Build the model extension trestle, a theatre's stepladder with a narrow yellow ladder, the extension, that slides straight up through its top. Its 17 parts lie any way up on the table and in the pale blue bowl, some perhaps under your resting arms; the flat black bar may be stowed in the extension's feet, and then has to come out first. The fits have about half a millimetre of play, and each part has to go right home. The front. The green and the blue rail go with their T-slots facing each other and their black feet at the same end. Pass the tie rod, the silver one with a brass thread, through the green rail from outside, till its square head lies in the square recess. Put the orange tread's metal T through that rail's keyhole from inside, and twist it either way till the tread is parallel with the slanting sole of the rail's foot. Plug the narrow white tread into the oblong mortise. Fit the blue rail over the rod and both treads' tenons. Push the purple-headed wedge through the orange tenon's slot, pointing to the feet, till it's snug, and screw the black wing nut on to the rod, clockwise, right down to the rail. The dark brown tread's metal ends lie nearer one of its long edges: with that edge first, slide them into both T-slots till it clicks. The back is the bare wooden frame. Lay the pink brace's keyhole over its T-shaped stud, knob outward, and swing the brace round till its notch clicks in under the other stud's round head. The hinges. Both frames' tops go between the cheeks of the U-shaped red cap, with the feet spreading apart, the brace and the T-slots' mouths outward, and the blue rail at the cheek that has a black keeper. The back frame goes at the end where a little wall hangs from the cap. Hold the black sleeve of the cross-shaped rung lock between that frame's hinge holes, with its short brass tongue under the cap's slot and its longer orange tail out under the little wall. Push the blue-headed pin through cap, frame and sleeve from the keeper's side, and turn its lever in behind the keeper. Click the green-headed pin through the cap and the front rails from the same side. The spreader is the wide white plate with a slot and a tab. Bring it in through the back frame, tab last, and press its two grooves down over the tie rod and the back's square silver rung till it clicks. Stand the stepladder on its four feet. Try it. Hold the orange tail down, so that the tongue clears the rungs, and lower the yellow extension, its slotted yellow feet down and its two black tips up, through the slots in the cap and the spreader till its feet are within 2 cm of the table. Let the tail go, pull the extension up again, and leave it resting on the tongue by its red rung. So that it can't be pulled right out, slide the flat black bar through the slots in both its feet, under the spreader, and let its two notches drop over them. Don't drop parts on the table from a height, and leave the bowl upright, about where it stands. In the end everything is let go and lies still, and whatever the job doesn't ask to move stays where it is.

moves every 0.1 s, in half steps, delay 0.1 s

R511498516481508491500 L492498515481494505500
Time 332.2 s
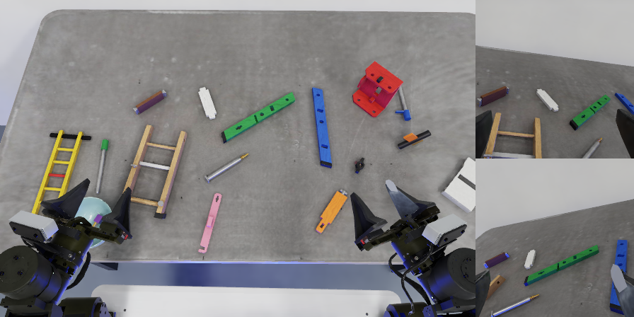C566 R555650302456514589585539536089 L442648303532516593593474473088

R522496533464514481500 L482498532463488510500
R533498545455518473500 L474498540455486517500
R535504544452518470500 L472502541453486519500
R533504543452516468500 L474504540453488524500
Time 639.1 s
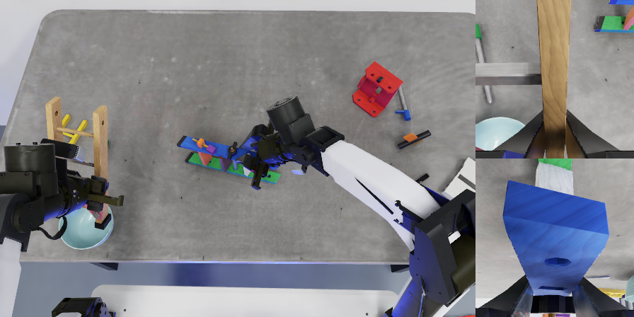C566 R492681337437574523469504405026 L432661308515585551597497475012

R386474530497520518490 L492486517514504504490
R386476530497518518490 L500484515509504502490
R388478529497516518490 L501484512509502502490
R389482527497514518490 L501482510511500501490
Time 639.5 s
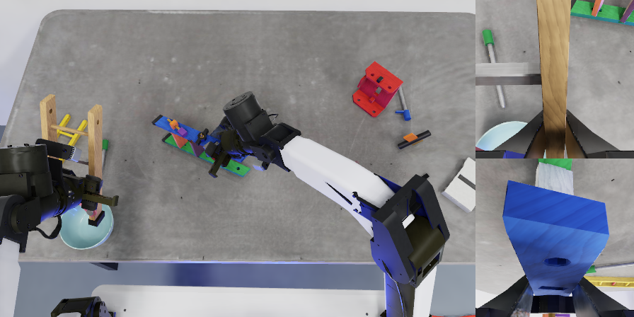C566 R475682345441573535453504412026 L431662309515584552597499474012

R390486524496512516490 L499482511511500501490
R407490516496506514490 L499484513509500502490
R423494507494500514490 L499484513508500500490
R449488495493494512490 L499484513509500502490
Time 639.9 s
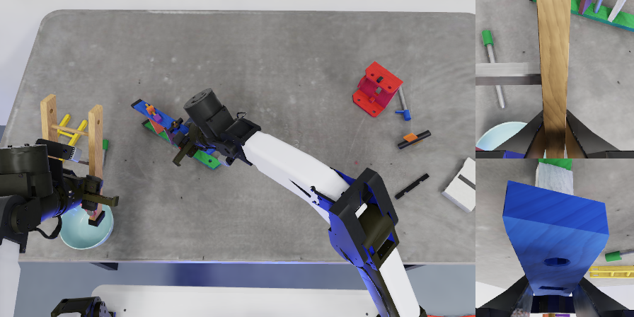C566 R461684352445572542443504418026 L431662309515584552596499474012

R465482487495492512490 L499482511511500501490
R474480482495490512490 L499482511511500501490
R474482482496488514490 L499482513511500501490
R474482482496488514490 L499484513508500500490
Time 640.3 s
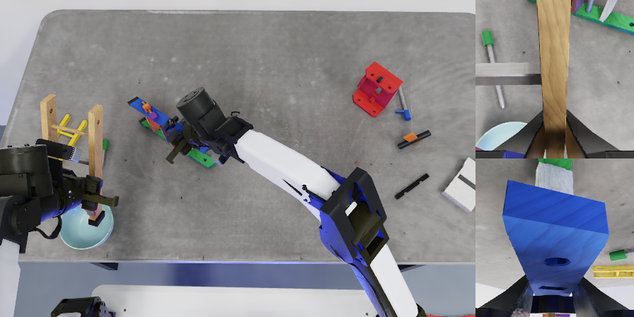C566 R460684352445572542442504418026 L431662309515584552596499474012

R474482482496488514490 L499484513508500500490
R474480482495488512490 L499484511511500501490
R474480482495488512490 L501482510511500501490
R474480482495488512490 L499482513511500501490
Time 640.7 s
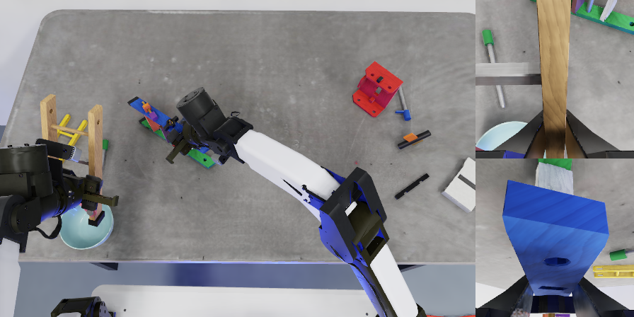C566 R460684352445572542442504418026 L431661309515584552597499474012

R474482482497488513490 L499484513508500500490
R474482482497488513490 L499484513508500500490
R474482482496488514490 L499484511509500502490
R474480482495488512490 L501482510511500501490
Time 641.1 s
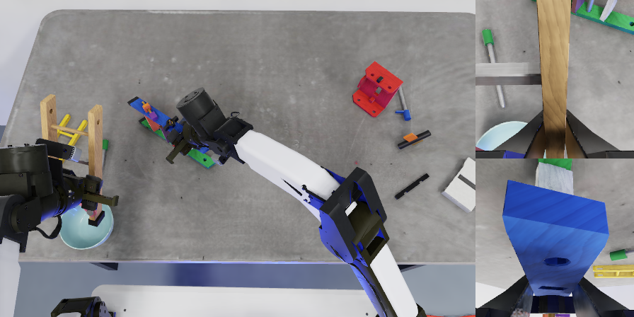C566 R460684352445572542442504418026 L431662309515584552597499474012

R474480482495488512490 L499482511511500501490
R474480482495488512490 L499482513511500501490
R474482482495488512490 L499484513508500500490
R474482482496488514490 L499484513508500500490
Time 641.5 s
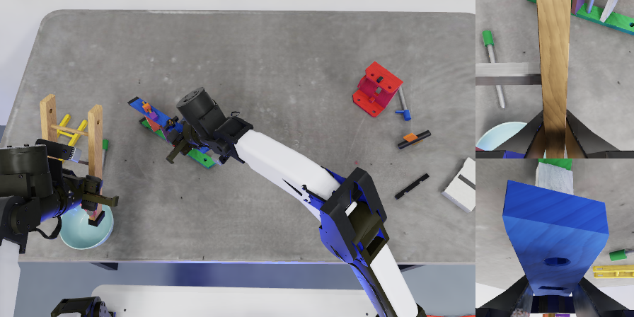C566 R460684352445572542442504418026 L431662309515584552597499474012

R474482482496488514490 L499484513509500502490
R474482482497488513490 L501482510511500501490
R474482482495488512490 L499482511511500501490
R474480482495488512490 L499482511511500501490
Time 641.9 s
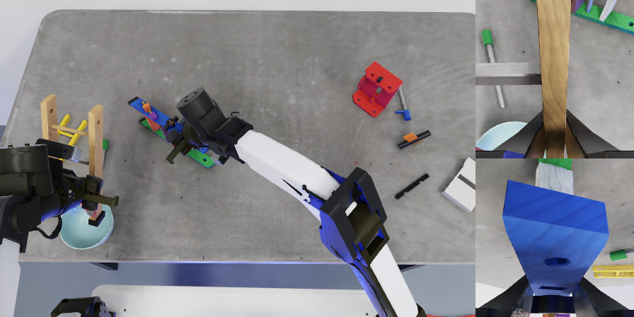C566 R460684352445572542442504418026 L431661309515584552597499474012

R474480482495488512490 L499484513509500502490
R474482482496488514490 L499484513509500502490
R474482482496488514490 L499484513509500502490
R474482482496488514490 L499482511511500501490
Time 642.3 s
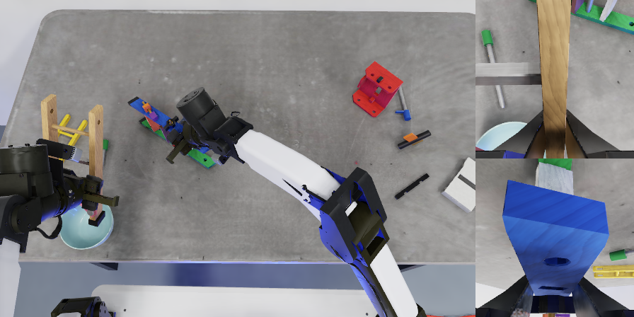C566 R460684352445572542442504418026 L431662309515584552596499474012

R474480482495488512490 L497482511511500501490
R474480482495488512490 L499486511508500500490
R474482482495488512490 L498488509506500500490
R474482482497488513490 L500488508506500500490
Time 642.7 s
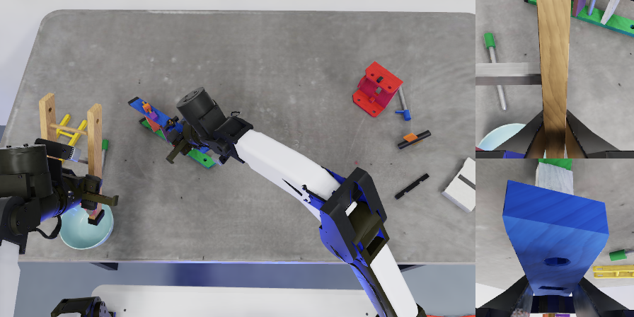C566 R460684352445572542442504418026 L431661309514584553597500474012

R474482482497488513490 L500488508506500500490
R474480482496488514490 L500488508506500500490
R474480482495488512490 L500488508506500500490
R474480482495488512490 L500488508506500500490
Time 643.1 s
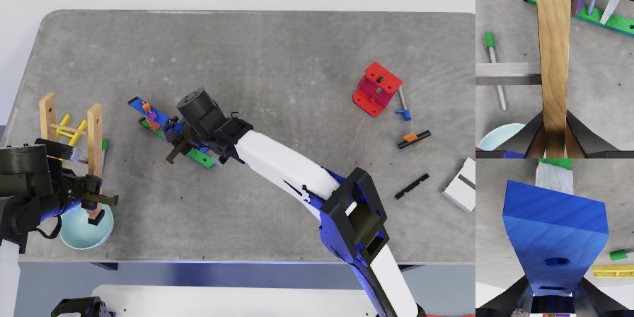C566 R460684352445572542442504418026 L431661309514584553597500474012

R474480482495488512490 L500488508506500500490
R474482482495488512490 L500488508506500500490
R474482482496488514490 L500492506
R474482482496488514490 L499496502
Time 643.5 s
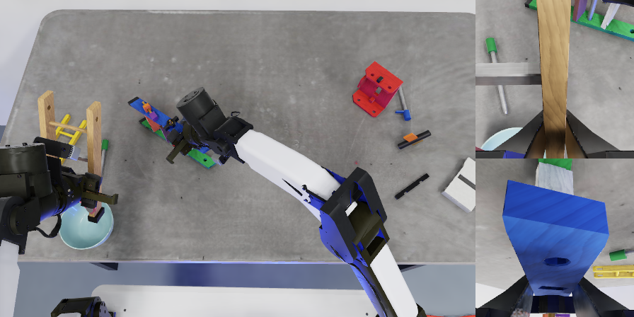C566 R460684352445572542442504418026 L431660310514582555597501474012

R472482483496488514490
R474480482495488512490
R474480482495488512490
R477486486495490512490
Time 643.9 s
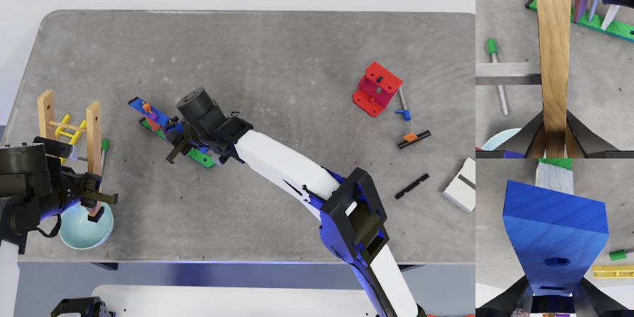C566 R461684352445573542442504418026 L431660310514582555597501474012

R480490487495492512490
R482494488495494512490
R485496490495496512490
R489498491494496510490
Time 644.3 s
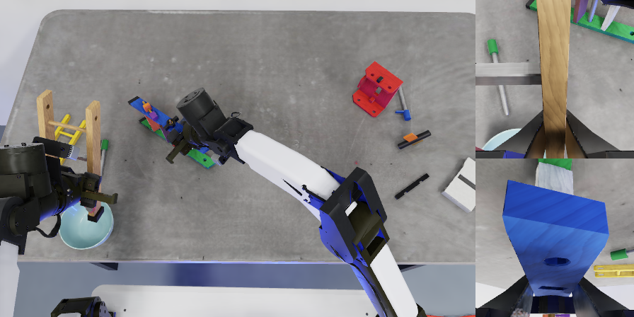C566 R460684352445572543441503419026 L431660310514582555597501474012

R493502491496496507490
R491500490496496507490
R491498490495496505490
R489498491493494506490
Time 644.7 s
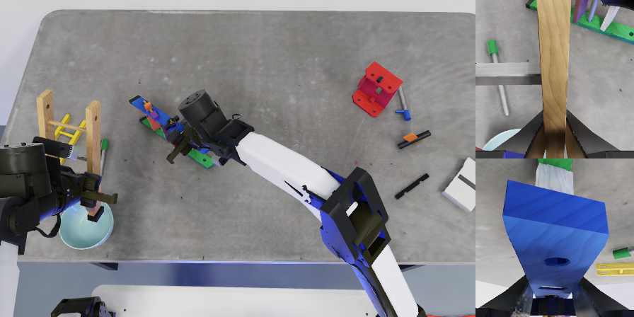C566 R461685353445571544440503420026 L431660311514582555597501474012

R489498489493492506490
R488498487493492506490
R488498487493492506490
R488498487493492506490
R488500487493492506490
R488500487493492506490
R488498487493492506490
R488498487493492506490
R488500487493492506490
R488498487493492506490
R488498487493492506490
R488498487493492506490
R488498487493492506490
R488498487493492506490
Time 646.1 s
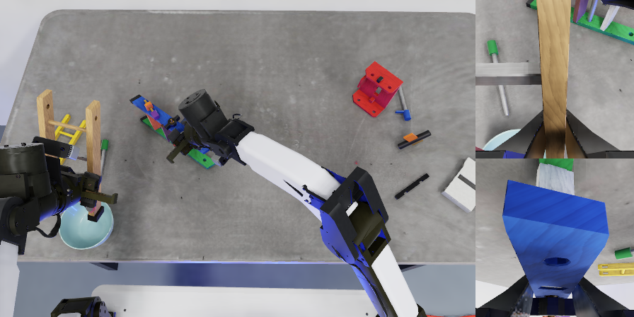C566 R461684353445571544440503420026 L431660311514582555597501474012

R488498487495492505490
R488500487495494505490
R488500487497494505490
R488498487497494505490
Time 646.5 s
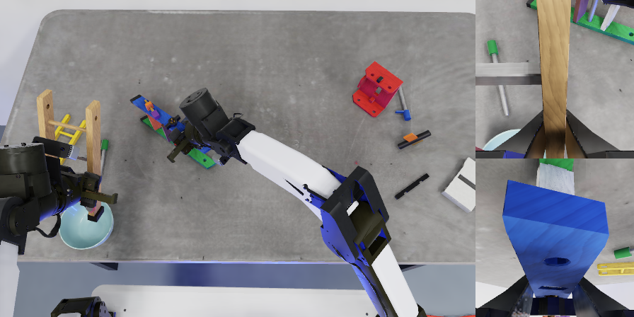C566 R461685353444571543440502420026 L431660311514582555597501474012

R488498487497494505490
R489498489497494505490
R489498489497494503490
R488498487497494503490
R488498487497494505490
R489498489497494505490
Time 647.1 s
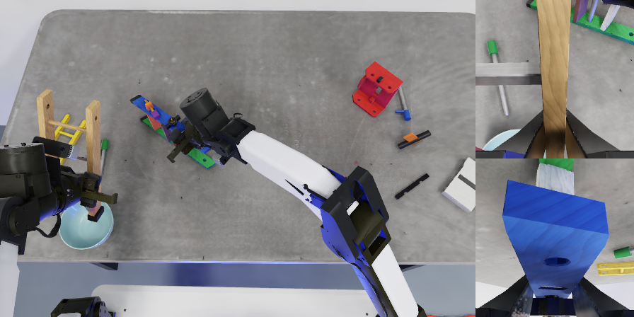C566 R461685353444571543440502420026 L431660311514582555597501474012

R489498489497494505528
R488498487497494503528
R489498489497494503523
R489498491499496502505
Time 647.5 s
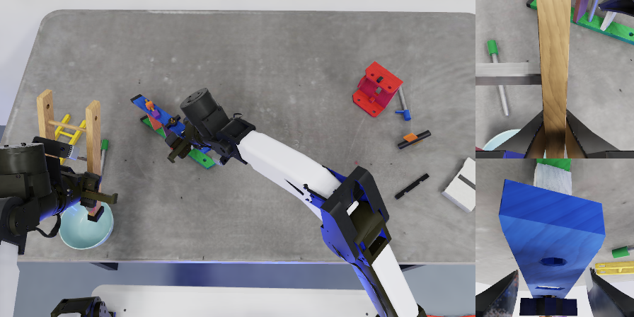C566 R461684353444571542441501419052 L431660311514582555597501474012

R489498491
R489500491
R489500491
R507478479
R522456469
R534434466
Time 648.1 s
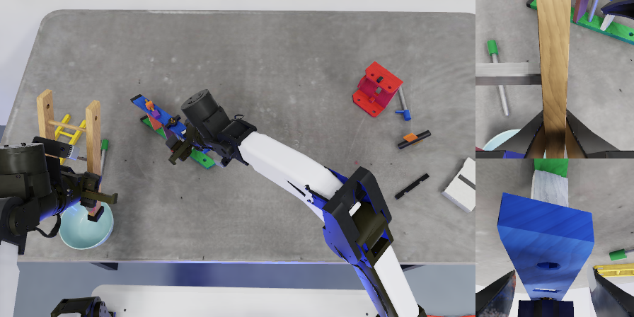C566 R463682350444572541441501419052 L431660311514582555597501474012

R541428468503496503500
R569450481513492488500
R592466495524488475500
R598488518533486462500
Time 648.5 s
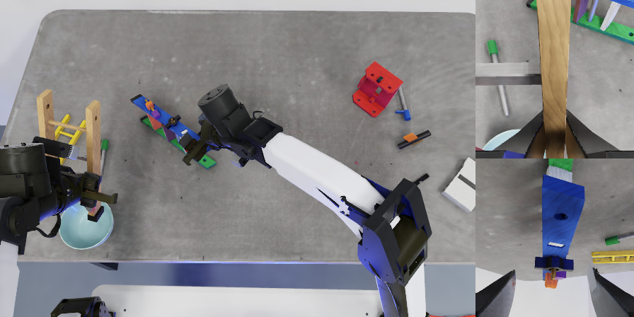C566 R476671347447572546443510419052 L431660311514582555597501474012

R592502531537486454500
R584514535536484451490
R582516540534482449490
R579512545532482450488
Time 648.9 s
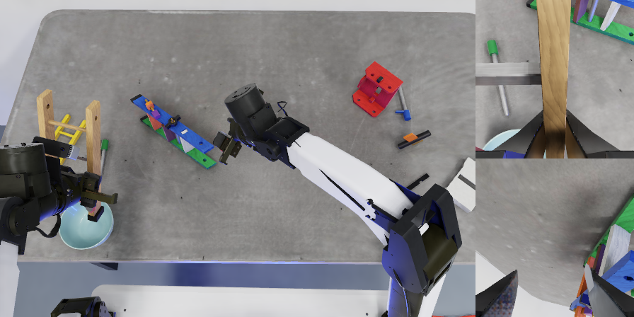C566 R496674355468574559460546421042 L431660311514582555597501474012

R576512543529482446493
R576512541524482446489
R576512541522482444492
R578514541517482441491
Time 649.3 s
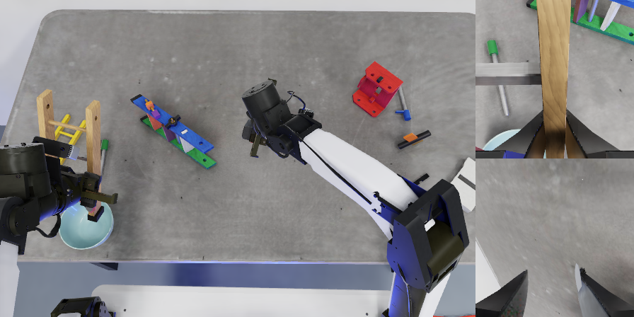C566 R509677362485573567482565426030 L431660311514582555597501474012

R578516541514484440495
R577514539510484439500
R579512536506484440500
R578510534502484439500
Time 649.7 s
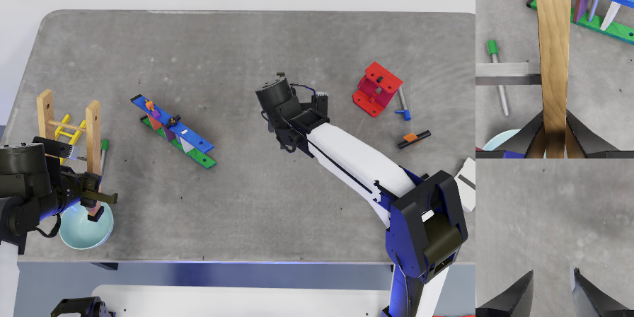C566 R526682370509570571517569429026 L431660311514582555597501474012

R577506537502486439500
R576506535497486438500
R578504532494486440500
R579504532490488441500
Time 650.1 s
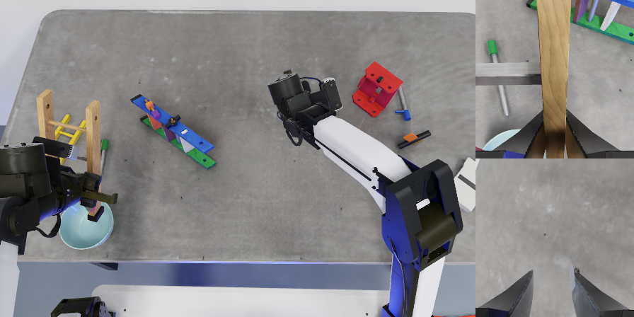C566 R539684375528566570543557430026 L431660311514582555597501474012

R579504532487488439500
R581504529483490440500
R581502529481490441500
R583504531478492444500
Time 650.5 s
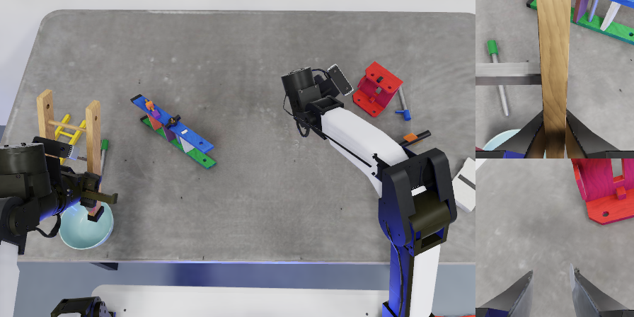C566 R556686380547559566563530428026 L431660311514582555597501474012

R586508532476494444500
R573510532481494460500
R556512530486496473500
R525504522494496487500
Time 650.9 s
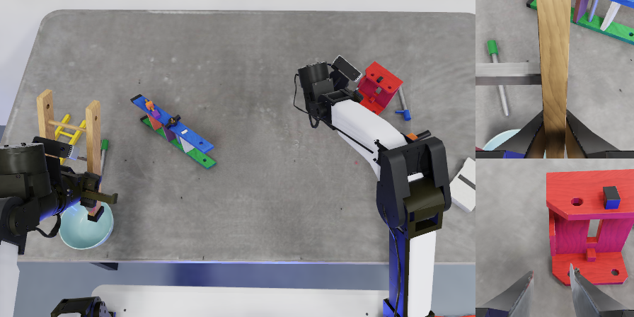C566 R572690386562552559568501427026 L431660311514582555597501474012

R503500512498496494500
R493496504
R491496505
R491496505
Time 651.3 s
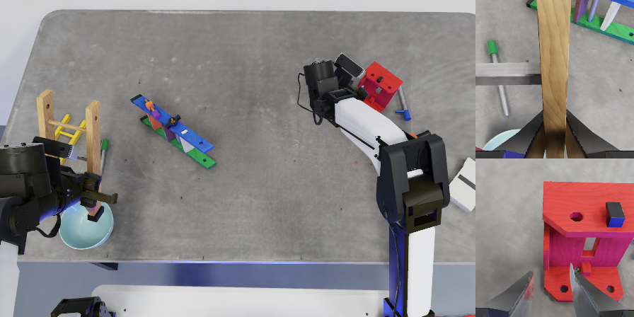C566 R572690387562551559569500428026 L431660311514582555597501474012

R493496504
R493496504
R493496504
R490496503
R493496504
R492498502
R494496502
R494498502
R494498502
R494498502
R494498502
R494498502
R496498501
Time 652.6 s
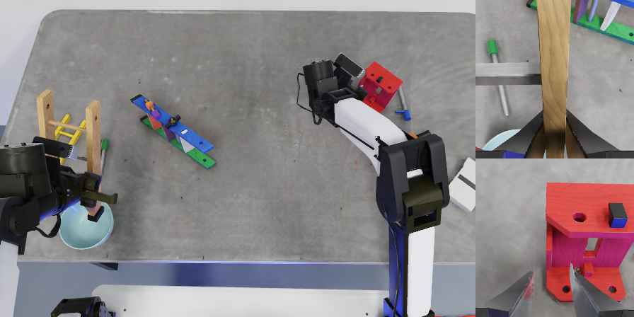C566 R571690387562551560570500428026 L431660311514582555597501474012

R496498501
R496498501
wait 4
R510508514
R521516523
R520516521
R521516517
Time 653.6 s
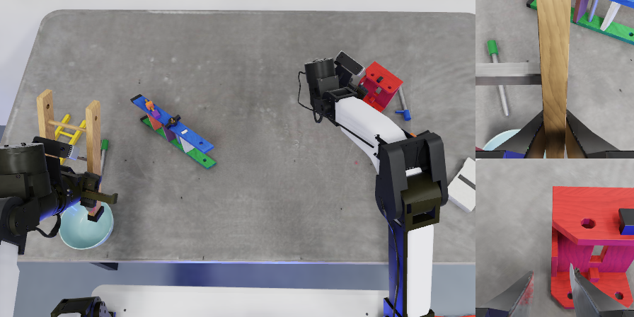C566 R574692390562551560570500428026 L431660311514582555597501474012

R515514517
R515514517
R514514515
R511510511
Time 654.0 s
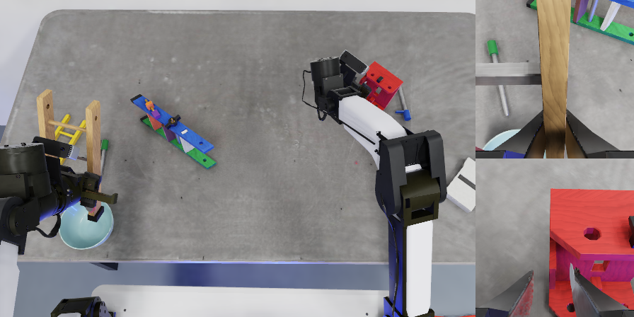C566 R576693392562551560570500428026 L431660311514582555597501474012

R511510509
R511512511
R512512513
R511510509
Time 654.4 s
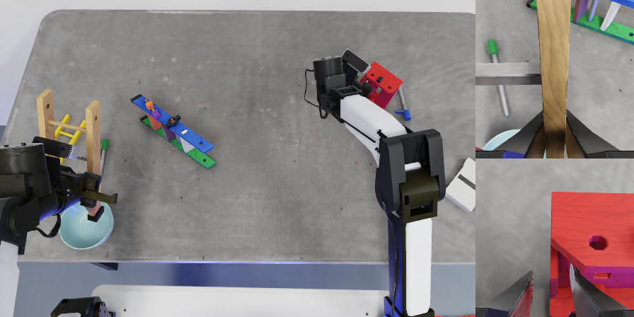C566 R578694394562551560570500428026 L431660311514582555597501474012

R505506505
R503504503
R502506501500500500475
R502506501500500500475
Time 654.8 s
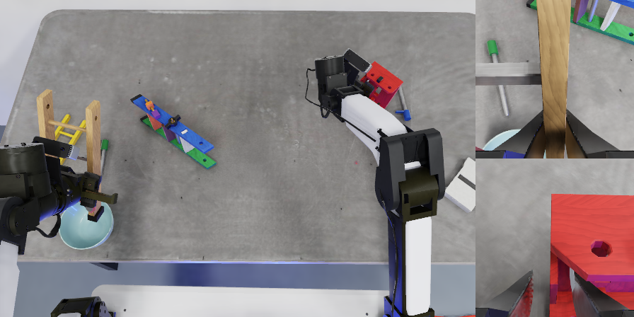C566 R578694394562551560570500428013 L431660311514582555597501474012

R502506501500500500488
R502506501
R502506501
R502508499
R502508501
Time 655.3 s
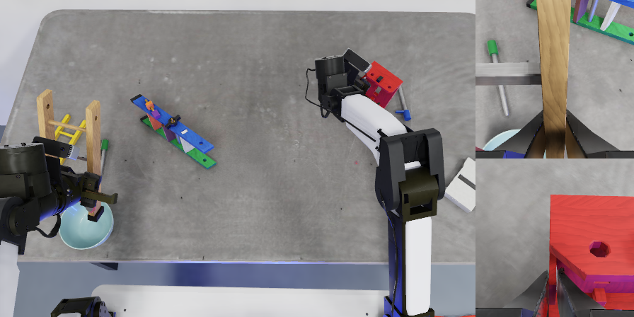C566 R578694395562550561570500429005 L431660311514582555597501474012

R502506499
R502506499
R502506499
R502506499
R502506499
R502506499
R502506499
R502506499
R502506499
R502506499
R500506500
R500504500
R500504500
R500504500
R500504500
R500504500
R500504500
hold
R502482499
R500458500
R491432490487490499497
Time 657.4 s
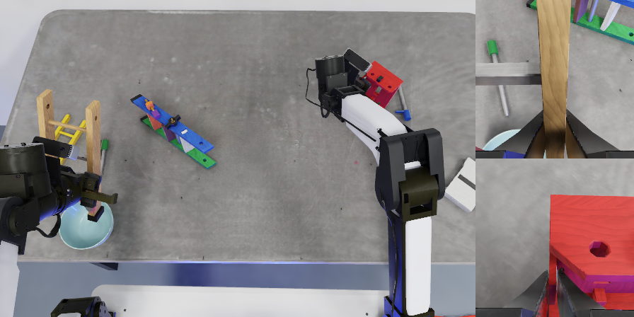C566 R578693394560553559571499429005 L431660311514582555597501474012

R483404484480482495497
R473412476473470491497
R467440470465462487497
R461472463459456487497
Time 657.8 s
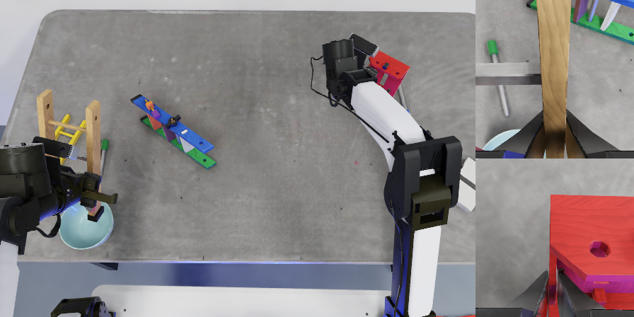C566 R575682390552561559580488442005 L431660311514582555597501474012

R458482462459454488497
R458482460464452489497
R457486458466452489497
R457492456466452491497
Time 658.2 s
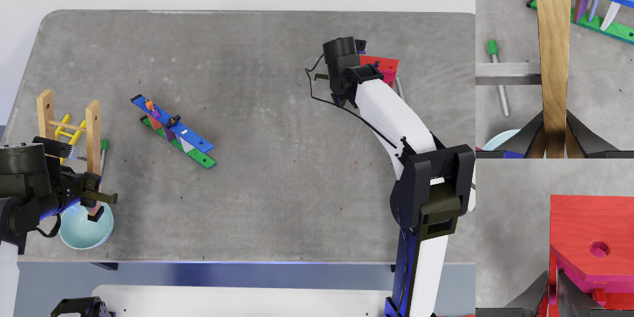C566 R568683382538574555592473472005 L431660311514582555597501474012

R457494456467450493497
R458494454469448494497
R458494452471448493497
R455494450472446495497
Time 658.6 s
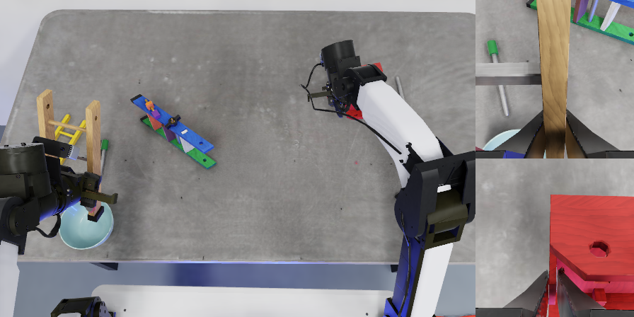C566 R561685373524585546595470508005 L431660311514582555597501474012

R452496447472446497497
R453496444475444499497
R455494442475444501497
R455494442478444504497
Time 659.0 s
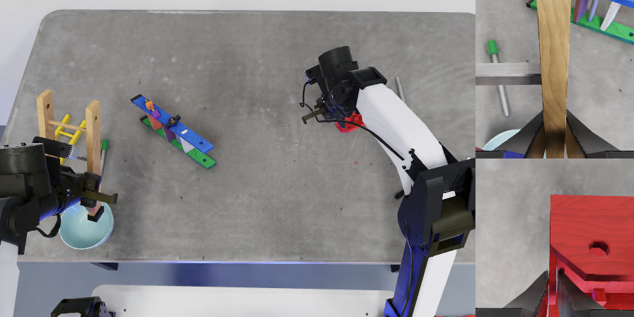C566 R552687361507594532585477547005 L431660311514582555597501474012

R454494440479444506497
R454492438479442508497
R453490434480440510497
R452488432480440512497
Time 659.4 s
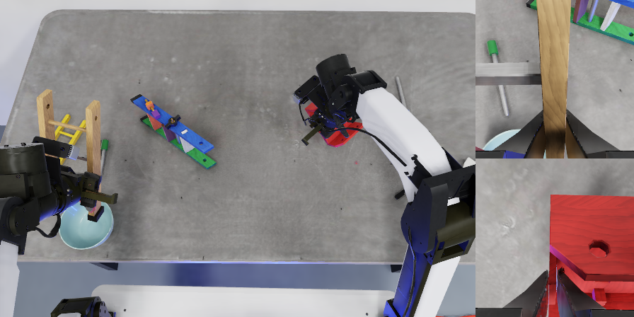C566 R546688351495598519569490572005 L431660311514582555597501474012

R452488430483442515497
R451486428484442519497
R453484428485442521497
R453482428486442523497
